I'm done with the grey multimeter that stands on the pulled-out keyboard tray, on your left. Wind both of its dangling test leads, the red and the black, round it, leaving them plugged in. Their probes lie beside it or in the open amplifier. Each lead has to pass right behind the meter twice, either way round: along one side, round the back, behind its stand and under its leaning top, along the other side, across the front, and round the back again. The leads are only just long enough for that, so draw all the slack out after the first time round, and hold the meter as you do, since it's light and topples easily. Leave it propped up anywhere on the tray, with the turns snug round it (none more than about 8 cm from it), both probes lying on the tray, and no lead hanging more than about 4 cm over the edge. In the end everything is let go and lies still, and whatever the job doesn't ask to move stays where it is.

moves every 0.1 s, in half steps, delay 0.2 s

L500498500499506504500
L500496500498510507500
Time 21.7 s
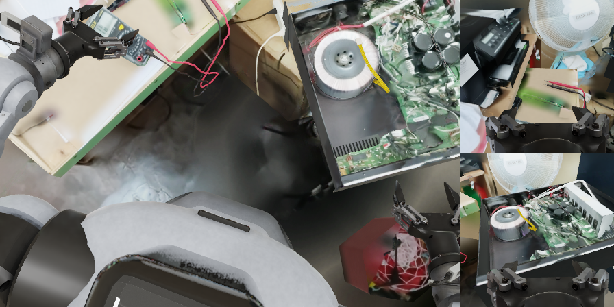C581 R590718272503559581600500496090e544674133 L446716351546559567583499444090e365668224

L494492502496520516500e453422555
L494490500494528523500e442394575
L490488503494536531500
L490492501494538531500
L488492503494538531500e478408583
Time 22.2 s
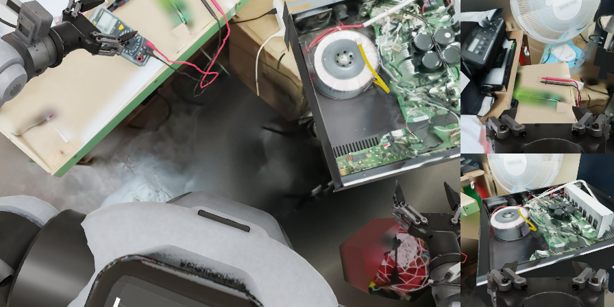C581 R590718272503559581600500496090e544674133 L447713350549568554569507428090e358654236

L488494503492538531500e487412585
L489496505492540531500
L487498506494540531500
L490502507494538531500
L491504505494538531500
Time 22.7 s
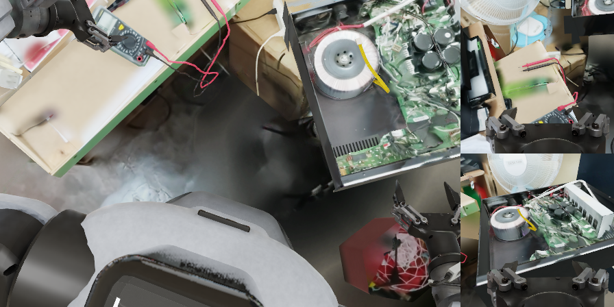C581 R590718272503559581600500496090e544674133 L445712350544584532535517408090e355635256

L491506505494540531500
L491508505492540529500
L492512507492540529500
L492514507494538531500
L490520503492538531500
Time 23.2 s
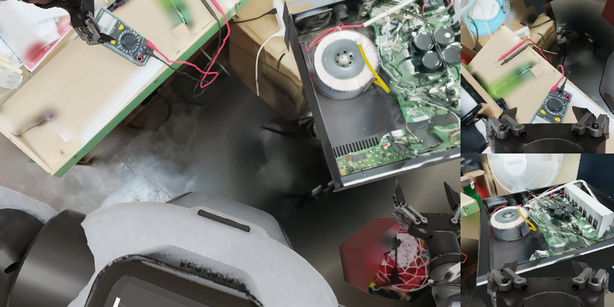C581 R590718272503559581600500496090e544674133 L443714350528595513495515401090e361624275

L490524501492540529500
L488524503493536527500
L488524501493532527500
L492520500495524520500
L494514500497516511500
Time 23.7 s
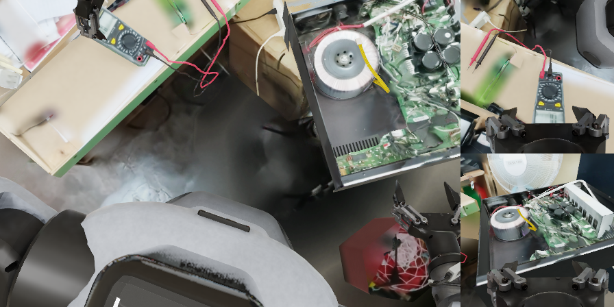C581 R590718272503559581600500496090e544674133 L441719350505600502460504408090e370615291

L494508500497506505500
L498504501
hold
hold
hold
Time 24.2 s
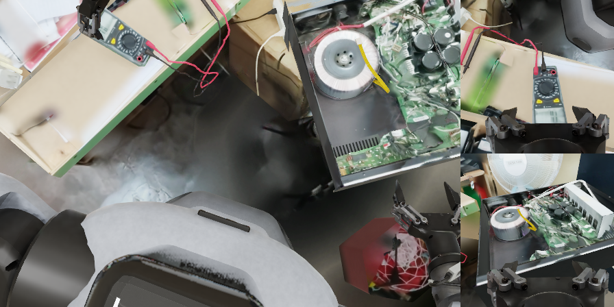C581 R590718272503559581600500496090e544674133 L441720350500600500454500411090e375613296

hold
L494532495
L491562490
L487574485
L493568490
L497550497
L497536497
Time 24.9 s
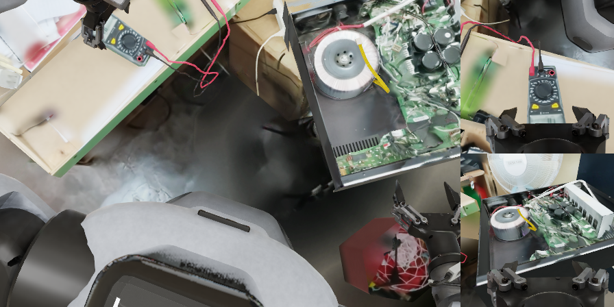C581 R590718272503559581600500496090e544674133 L440733349500600500454501411090e376615297

L500518500
L499510498
L500502500500500500464
L500500500500500500464
L500500500500500500473
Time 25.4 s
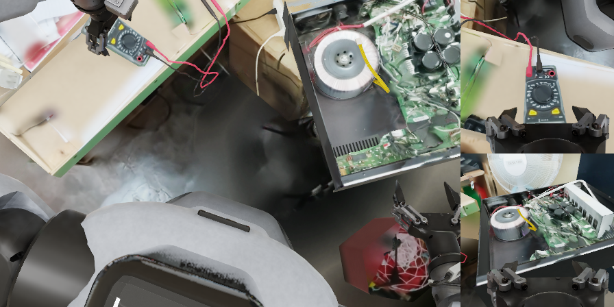C581 R590718272503559581600500496090e544674133 L439738348500600500454500411081e377617299

L500500500500500500491
L500500500500500500492
L500500500500500500492
hold
L500498500500510500490
L499498498500518500490
L500498494500540500490
L502498491500556500490
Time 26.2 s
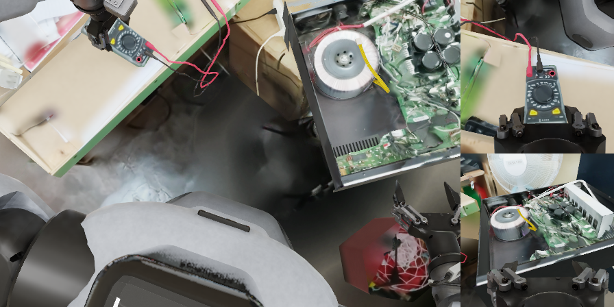C581 R590718272503559581600500496090e544674133 L439738348500600500448500414063e377616299

L501498487500568500490
L501498487500576500490
L501498487500578500490
L501498489500576500490
L501498489500576500490
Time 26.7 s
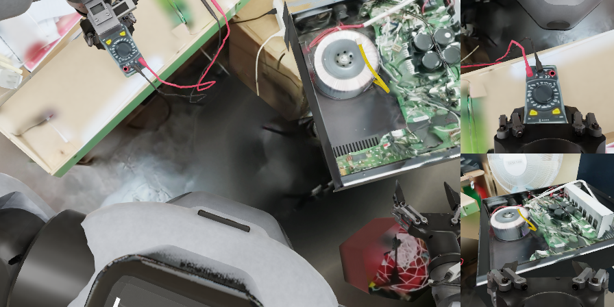C581 R590718272503559581600500496090e544674133 L438738346499600500408500461063e377615298

L501498487499578498490
L501498487499578498490
L499498488500576500490e501484498
L499498490500576500490e546420522
L495498489498578501490
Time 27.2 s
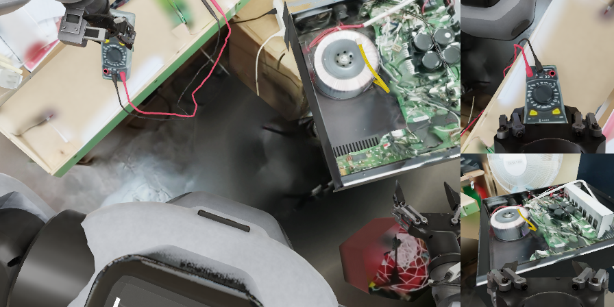C581 R590718272503559581600500496090e544674133 L438738344500600501405500531063e378612298

L483498486497580503490
L482500489499576502490
L491498490501576502490
L495498489500576500490e561436518
L495500489498576501490e582424524
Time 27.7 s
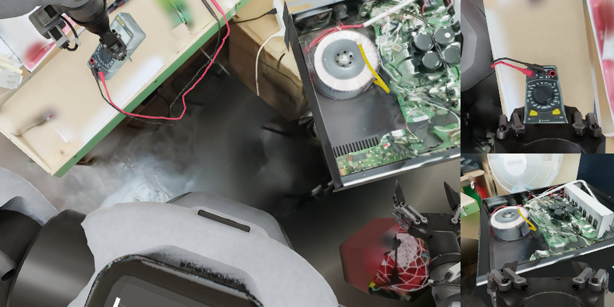C581 R590718272503559581600500496090e544674133 L436738342500600501449499586063e388598302

L484498488499578504490
L487500491501578502490
L490500488498578501490
L490500488498578501490
L490500488499576502490
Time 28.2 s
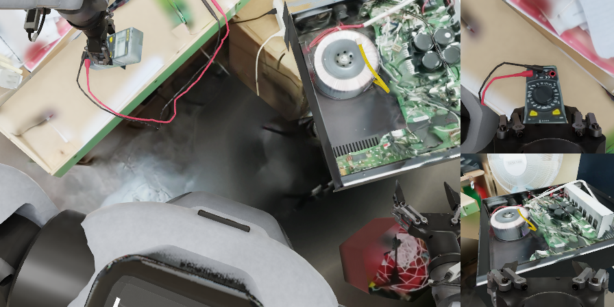C581 R590718272503559581600500496090e544674133 L435737341501600501518499598063e400587306

L493500490499570502490e539476505
L494500487498564501490e541478505
L493500492500546500490
L493502492500528500490
L498502494498514501528
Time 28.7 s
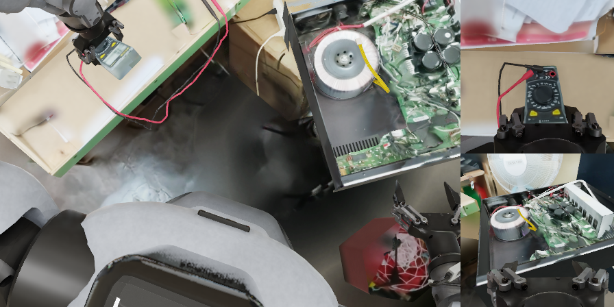C581 R590718272503559581600500496090e544674133 L434737340500600501570499572063e408582307

L498502494498504501528e518494505
L499502496498500501522e516494504
L498500499500500500507
hold
hold
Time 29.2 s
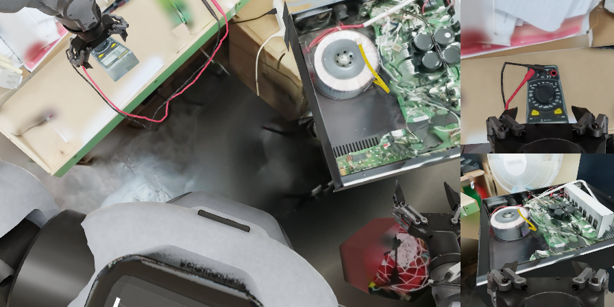C581 R590718272503559581600500496090e544674133 L433738339500600500573500568089e411580307

hold
L501472498500494500500
L501444498500488500500
L503430503500464500500
L501432502500442500500e494454456
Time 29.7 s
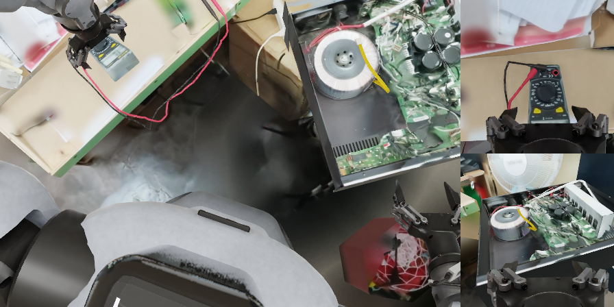C581 R590718272503559581600500496090e544674133 L433733339500600500571500571089e410578305

L499448502502416499500e488468464
L497464503502396501500
L499482498501386502500
L504490499500384500500
L504496499499386498500
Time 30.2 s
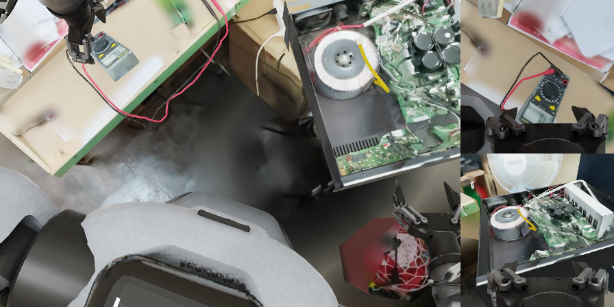C581 R590718272503559581600500496090e544674133 L433721339500600500496500600089e406571297

L502498499499384498500e495500497
L502498499500384500500e532480503
L492498502499378504500
L490502495497366503500
L492504494497358503500e559474508
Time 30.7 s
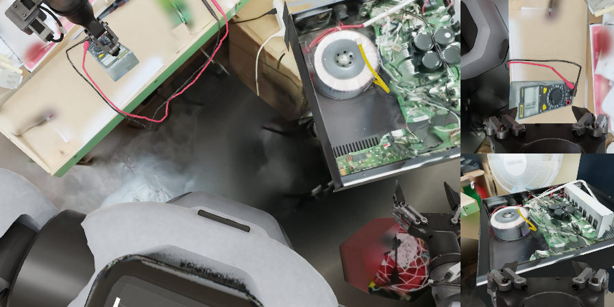C581 R590718272503559581600500496090e544674133 L435721339501600501415501553089e403572296

L488506493497352505500e557478511
L485506492497348505500e542486509
L487508489495364504500e523494506
L488510487495384504500
L490508488497434503500
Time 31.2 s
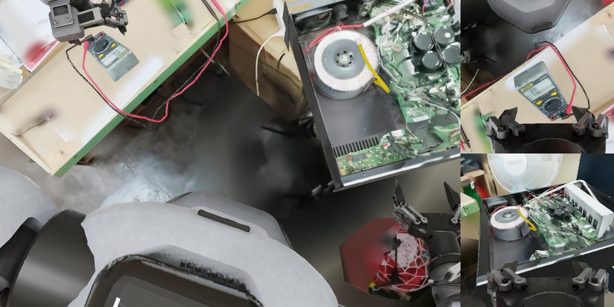C581 R590718272503559581600500496090e544674133 L435721340501600502410502456089e410569297

L496504493499484502500
hold
hold
hold
L504528499
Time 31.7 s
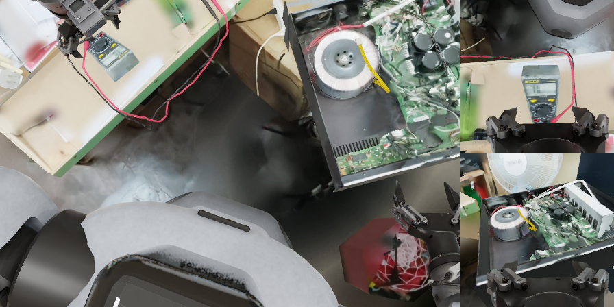C581 R590718272503559581600500496090e544674133 L434722339500600501427500432089e411570299

L509554502498498501500
L506566500
L504562505
L501546502
L501530502e492526517
L501514504e490514507
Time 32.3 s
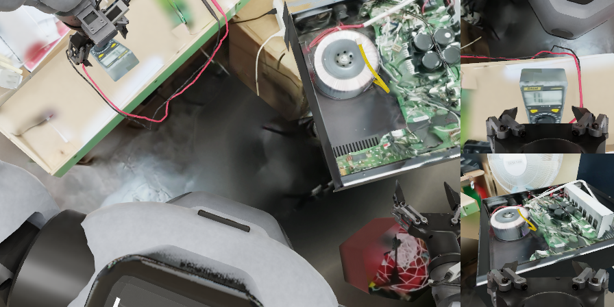C581 R590718272503559581600500496090e544674133 L435736339499600499427499431089e413577306

L501508504
L499502504502500499465
L499502504502500499465
L501500502500500500474
L501500502500500500492
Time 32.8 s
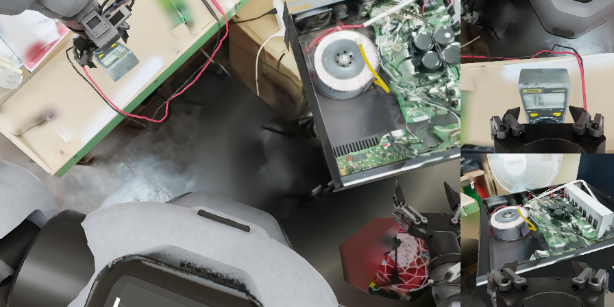C581 R590718272503559581600500496090e544674133 L435738339500600500427500431063e412580308

L501500502500500500492
L501500502500500500492
L498498501500510500490
L498498499500518500490
L495498497500538500490
L493498496500556500490
L490498495500566500490
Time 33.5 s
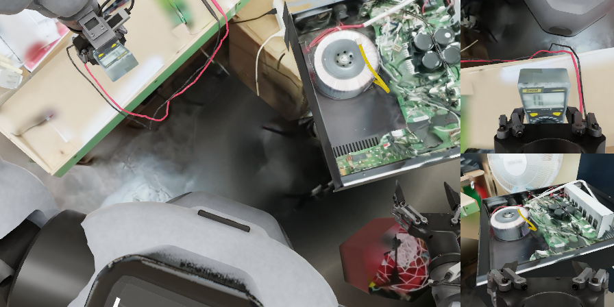C581 R590718272503559581600500496090e544674133 L435738339500600500417500444063e413580308

L491498492500572500490
L490498493500576500490
L490498493500576500490e490498495
L488498495501574502490e486500494
L490498495500574500490
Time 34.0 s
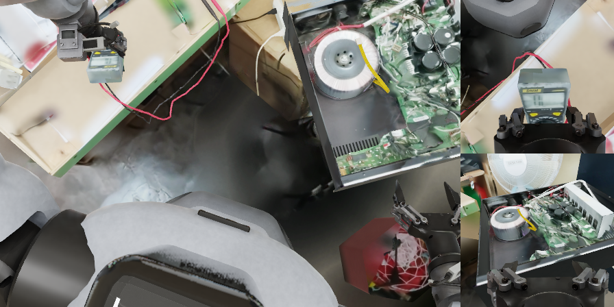C581 R590718272503559581600500496090e544674133 L433738337500600500400500508063e414578307

L492498494500574500490
L491498492500574500490
L493498492500574500490
L492498494500574500490
L492498494500574500490
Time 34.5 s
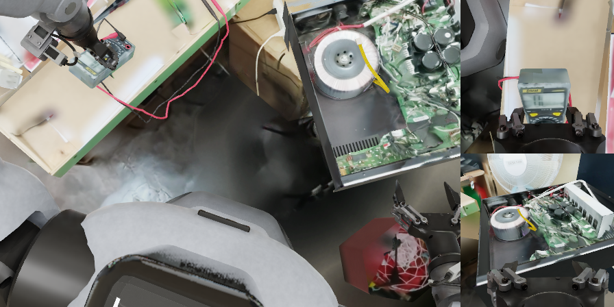C581 R590718272503559581600500496090e544674133 L431738336500600500429500570063e414578307

L491498492500576500490
L491498490500576500490
L488500489499574502490
L488500489499574502490
L491500490500576500490
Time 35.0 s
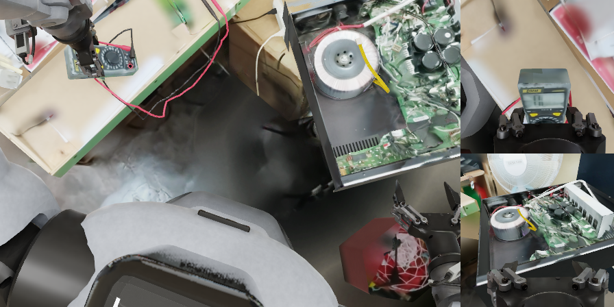C581 R590718272503559581600500496090e544674133 L429737334501600501491499600063e420576308

L489500491500576500490
L489500491499574502490
L489498491499568502490
L491498492500562500490
L491500492500544500490
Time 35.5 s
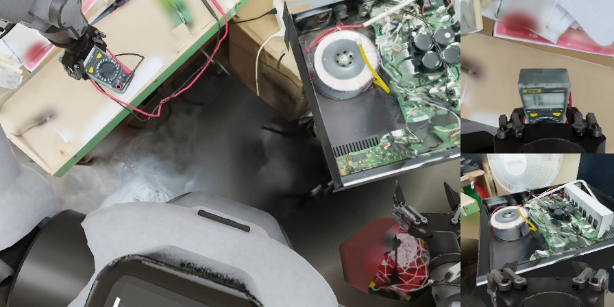C581 R590718272503559581600500496090e544674133 L427737333500600500556500583063e428575309

L494502493500528500490
L497502497500512500527
L499500496501502502527
L499500498499500502522
L499500496498500501507
